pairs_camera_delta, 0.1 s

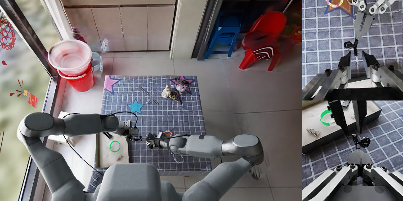R -57 266 1234, -66 9 74, 41 -78 46, 3. L -94 252 1222, 41 45 79, 0 87 -50, 20. Camera 1291, 2 -50 -87

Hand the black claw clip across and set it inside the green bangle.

R: position x=+0 y=+0 z=+0 rotation rx=+0.0 ry=+0.0 rz=+0.0 grip=-3 | L: position x=+3 y=+3 z=+5 rotation rx=+0.1 ry=+0.0 rz=+0.0 grip=-1
